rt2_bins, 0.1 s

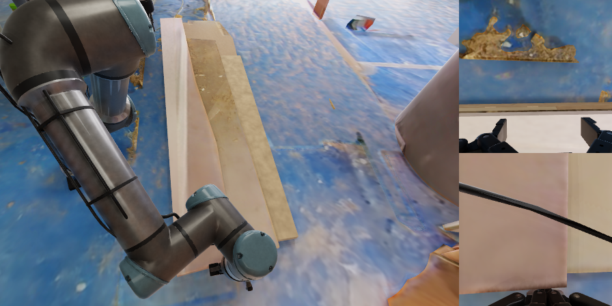R 275 -791 39, 4 14 -99, 95 -32 0, 0. L 450 285 163, 12 -4 -99, 32 95 0, 88. Camera 127 -884 755, 39 49 -78, 86 -50 11

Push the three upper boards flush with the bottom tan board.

0 128 129 128 128 128 128 254 128 128 128 128 128 128 0
